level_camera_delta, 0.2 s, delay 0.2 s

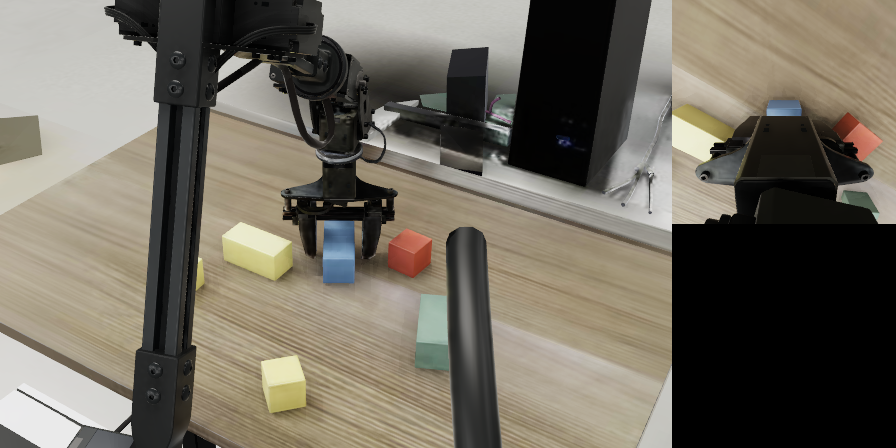R 3 474 678, 1 100 1, 100 0 -1, 45. Camera 494, 0 56 83, 100 0 0

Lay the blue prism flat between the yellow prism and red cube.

R500474498500500500501
